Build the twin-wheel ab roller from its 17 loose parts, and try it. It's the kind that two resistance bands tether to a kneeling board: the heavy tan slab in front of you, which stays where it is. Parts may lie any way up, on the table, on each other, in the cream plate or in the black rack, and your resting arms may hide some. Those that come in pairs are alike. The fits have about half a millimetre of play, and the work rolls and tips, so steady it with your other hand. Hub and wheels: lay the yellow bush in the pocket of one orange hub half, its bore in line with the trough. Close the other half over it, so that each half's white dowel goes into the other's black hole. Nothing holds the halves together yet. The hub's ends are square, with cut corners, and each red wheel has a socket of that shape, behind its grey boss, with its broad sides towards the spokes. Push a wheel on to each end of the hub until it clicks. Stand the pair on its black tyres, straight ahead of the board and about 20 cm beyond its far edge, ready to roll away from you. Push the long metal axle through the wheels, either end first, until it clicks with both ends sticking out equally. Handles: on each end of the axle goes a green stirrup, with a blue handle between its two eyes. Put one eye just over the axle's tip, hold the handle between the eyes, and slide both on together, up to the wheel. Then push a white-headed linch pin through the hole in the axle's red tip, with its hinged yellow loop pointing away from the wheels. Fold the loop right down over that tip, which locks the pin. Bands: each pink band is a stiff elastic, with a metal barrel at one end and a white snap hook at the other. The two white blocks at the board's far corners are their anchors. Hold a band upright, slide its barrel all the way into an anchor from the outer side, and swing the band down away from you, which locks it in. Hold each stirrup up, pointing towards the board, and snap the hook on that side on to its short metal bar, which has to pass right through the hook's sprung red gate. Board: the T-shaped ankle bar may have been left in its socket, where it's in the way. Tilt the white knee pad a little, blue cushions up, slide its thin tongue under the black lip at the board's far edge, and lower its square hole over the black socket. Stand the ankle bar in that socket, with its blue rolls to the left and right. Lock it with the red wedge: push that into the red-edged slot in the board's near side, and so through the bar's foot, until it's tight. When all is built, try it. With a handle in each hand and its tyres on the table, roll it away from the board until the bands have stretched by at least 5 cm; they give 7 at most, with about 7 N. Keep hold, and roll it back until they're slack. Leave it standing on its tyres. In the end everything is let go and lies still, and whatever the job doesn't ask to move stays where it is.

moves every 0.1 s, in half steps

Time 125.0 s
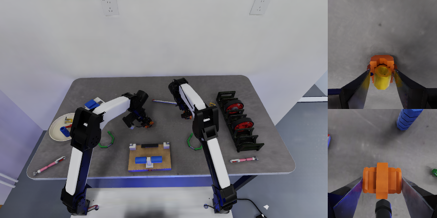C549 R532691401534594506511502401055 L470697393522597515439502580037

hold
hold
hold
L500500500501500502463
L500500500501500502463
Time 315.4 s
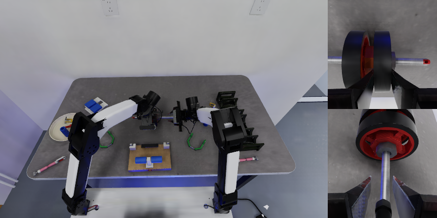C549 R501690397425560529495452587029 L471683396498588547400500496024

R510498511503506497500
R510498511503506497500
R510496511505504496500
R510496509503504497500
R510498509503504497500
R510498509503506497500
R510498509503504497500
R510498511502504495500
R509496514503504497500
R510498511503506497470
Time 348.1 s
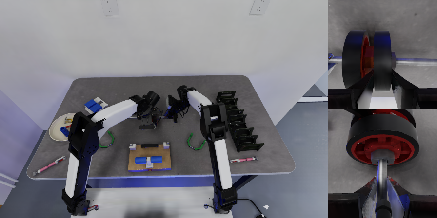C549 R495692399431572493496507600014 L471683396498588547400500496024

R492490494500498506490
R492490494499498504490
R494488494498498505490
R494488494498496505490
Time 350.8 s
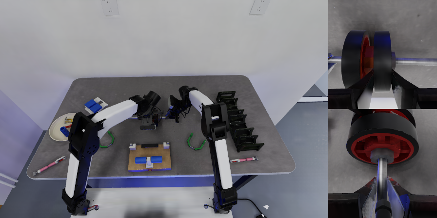C549 R497692399430571492495507600014 L472683396500588547400502497024

R509498501 L494500502
R503498503 L494500502
L494500502
L494500502
R503498501497500499490 L496500501
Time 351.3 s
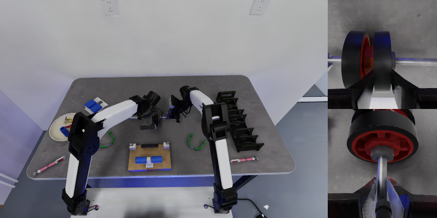C549 R498692399431571491496508600014 L472683395500588547400502497024

R504496501493500498490 L496500501
R504498501487500500490 L496500501
R502500499485500501490 L496500501
R502500499490500501490 L496500501
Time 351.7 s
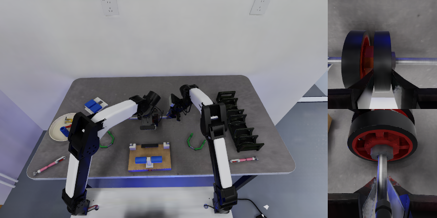C549 R499692399432572486495515599014 L472683395500588547400502497024

hold
hold
hold
hold
hold
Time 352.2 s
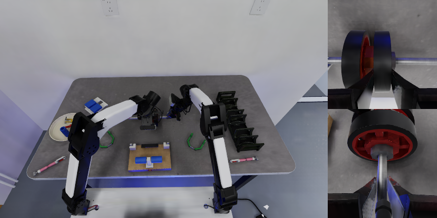C549 R499692399432571485495516599014 L472683395500588547400502497024

hold
hold
hold
R496500501
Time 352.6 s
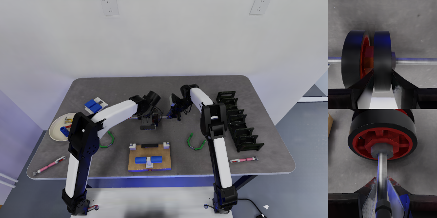C549 R499692399432571485496516599014 L472683395500588547400502497024

R496500501
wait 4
R496500499498500501490
R493500498494500500490
R493498498489500499490
R494500496487502500490
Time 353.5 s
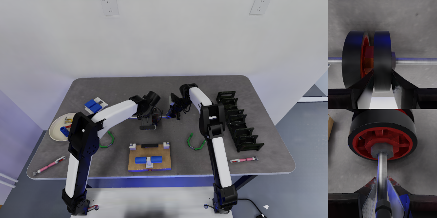C549 R498692400431571483495519598014 L471683396499588548400501496024

R496500495492502501490
R499498496 L504500499
R499498496 L504500499
R499498496 L504500499
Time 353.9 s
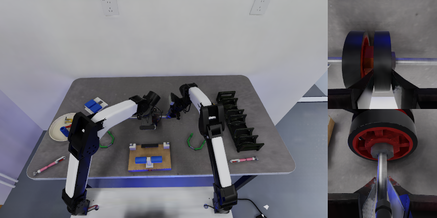C549 R498692399431570482496521598014 L471683396499588548400501496024

R499500496
R499500496
R499500496 L504500499
R499500496
R499498496
hold
R499500496
R499500496
R499500496
R499500496
R499500496
R495500498500500500490
R492500496503500501490
R490500497506500500490
R494498500508500497490
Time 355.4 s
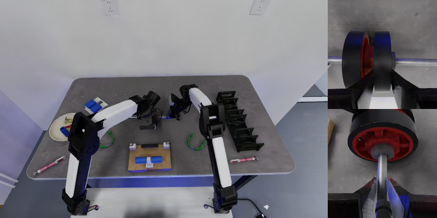C549 R498692399430569483496520598014 L471683396498588548400500496024

R494498502507500496490
R496498499
hold
hold
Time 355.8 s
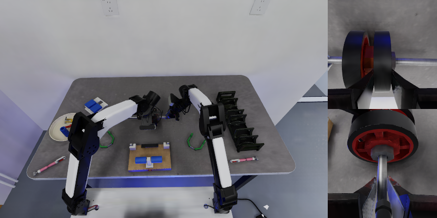C549 R497692399430570484496518598014 L471683396498588547400500496024

hold
hold
hold
hold
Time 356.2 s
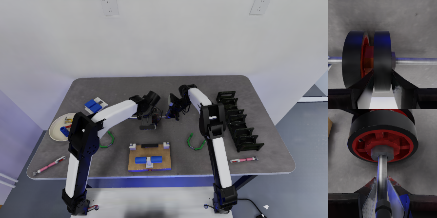C549 R497692399431571485496517598014 L471683396498588547400500496024

hold
hold
R500500500500500500519 L502500499500500500514
R500500500500500500519 L502500499500500500513
R502502499500500500514 L500500500500500500510
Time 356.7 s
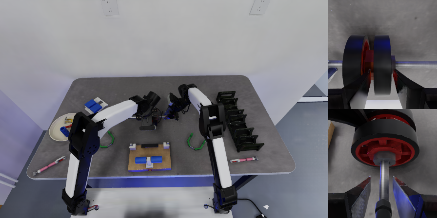C549 R495690399429569484495517598030 L471684395499589545400500497034

R509512501 L499494504
R514516504500502494500 L498492507
R515514506500502494500 L498492507
R515514506500502494500 L498492507
R514514504500502494500 L498492507
R514516504499502492500 L498492507
R514514504499502492500 L498492507
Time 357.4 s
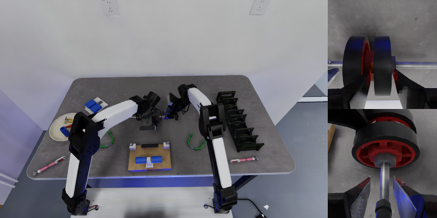C549 R495690399429568484495517598031 L471684395499589545400500497035

R514514504499502492500 L498492507
R513516502499500492500 L498492507
R513516502499500492500 L498492507
R513518502497502492500 L499492504
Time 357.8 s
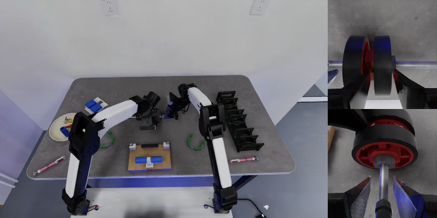C549 R495689399429568485495516599031 L471684395499589545400500497035

R515520501497502492500 L499494504
R515520501497502492500 L499494504
R513520502497502492500 L499494504
R513520502497502492500 L501494504
R515520501497502492500 L499494503
R515520501497502492500 L499496503
R513520502497502492500 L499496503
R513520502497502492500 L499496503
R515520501499502492500
R515520501499502492500
R513518502499502492500
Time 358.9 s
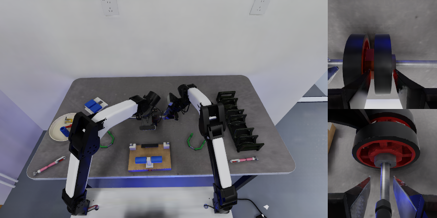C549 R495690398429568484495517598031 L471684395499589546400500496035

R514516504499500492500
R514516504499500492500
R514518504499502492500
R515524499497502492500
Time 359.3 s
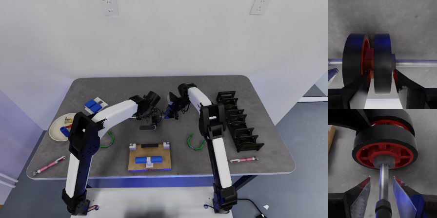C549 R495689399429568485495516598031 L471684395499589546400500496035

R515522501497502492500
R514518504499502492500
R514518504499502492500
R514518504499502492500
R514518504499502492500
R523508505499502492500 L500486494
R532498508500500494500 L501474485
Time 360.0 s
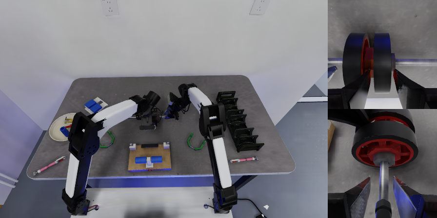C549 R496689399430569485495516599031 L471682395499588547400500496035

R544482506499500490500 L502456474
R551476501499500485500 L501446466497498499500
R552482493500498475500 L493456468496488495500
R553488488503496465500 L488472470495482491500
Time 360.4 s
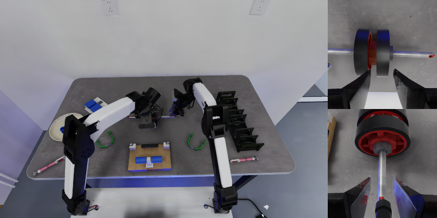C549 R505684400436576486497516599031 L471672390499588547400503493035

R557492487505496458500 L482494479494472487500
R559494488506496456500 L481506481494464483500
R562500489506496456522 L478514484494460481500
R564500489504496456522 L478512486494460481500
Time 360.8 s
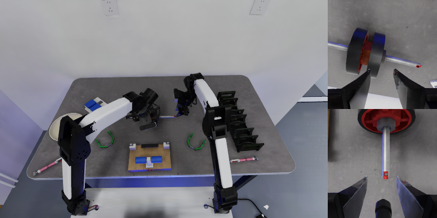C549 R514682399458590488499512599046 L467673387497589545405511472035

R564500491506496456512 L481510488495460479500
R566500490506496456500 L480512486493458479500
R569502491506494456500 L481512488493458479500
R571504492503494454500 L480512486493458479500
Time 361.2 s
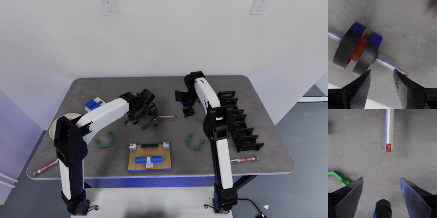C549 R524682398479597491499509600053 L464674385497590543415520451035

R571506492505494454500 L480512486493460479500
R571504491506494456500 L482510485495458479500
R568504496508494455500 L483510487495458479500
R570504499508494455500 L483510487495458479500
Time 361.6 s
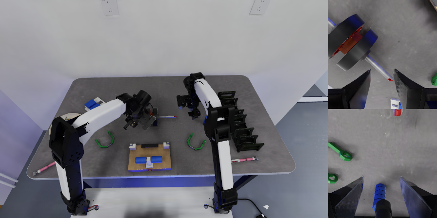C549 R536683396506600494498506600053 L460676382496592540433527431035

R568506500508494455500 L483510489495458479500
R568506500508494455500 L483510489495458479500
R566506501508494457500 L483510489495458480500
R566506501508494457500 L483510489495458480500
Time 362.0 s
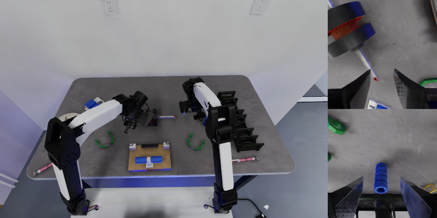C549 R548686395535594499495503600053 L455678379496593537460532414035

R554506503507496464500 L485510486495458480500
R542504505505496471500 L485510486495458479500
R525500504502498482500 L485510488495458479500
R513496502502498489500 L484510491495458480500
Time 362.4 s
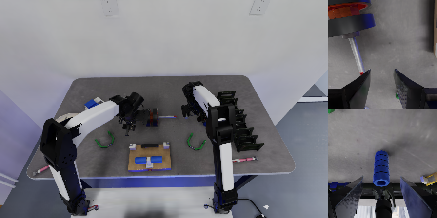C549 R554687395547588502494501600053 L452679377496594534487533406035

R509496501502498493500 L483510489495456480500
R508496499 L485508488495456480500
R509496501 L485508488495458480500
R509494501 L485508488495458480500
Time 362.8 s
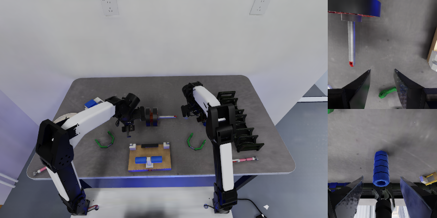C549 R553687395547588503493500600053 L449681374497595531516531406035

R508496499 L483508489496456482500
R508496499 L484508491496456482500
R509496501 L487508492496460482500
R509496501 L489508491497466484500
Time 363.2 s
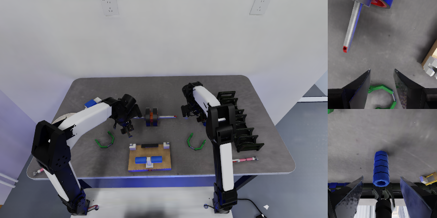C549 R553687395547588503493500600053 L446683372497596528542527413035

R508494499 L491506492498470488500
R508496499 L492504494498472488500
R508496499 L492504494498472488500
R508496499 L489506493498470488500
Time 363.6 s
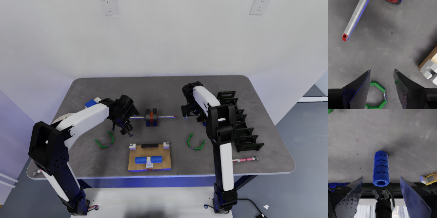C549 R553687395547588503493500600053 L444683371497596527556523421035

R509496501 L496504495499482490500
R509496501 L499502498500492494500
R506496500
R506496500
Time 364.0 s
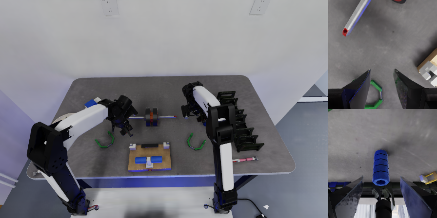C549 R554687395548588503493500600053 L443684370498596526563521425035

R506496500
R506498500
R506496498
R504498499
R504498499
R504498499
R504498499
R504498499
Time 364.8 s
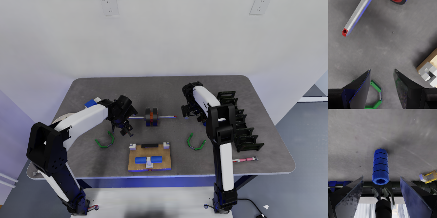C549 R554687395549587503493500600053 L444684370499596526563521425035

R504498499
L492502496498484494500
L487504492497468491500
L482506491496460489500
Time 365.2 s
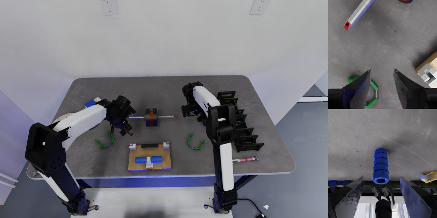C549 R554687395549587503493500600053 L442684369499597525570518431035

L482508489495458487500
L480508490495458487500
L482506491495458487500
L482506491495458487500
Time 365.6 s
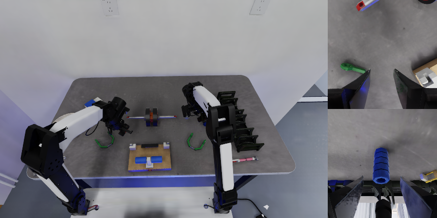C549 R555686395549587503493500600053 L439686367501598522589509455035

L482508491495456487500
L482508491496456489500
L482506491496458489500
L480506492496458489500
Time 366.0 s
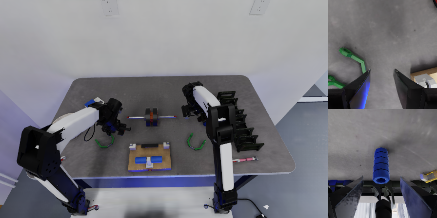C549 R555686395549587503493500600053 L436687365502598520598501482035

L480506492496458489500
L480508492496458489500
L480506492496456489500
L480506492496456489500
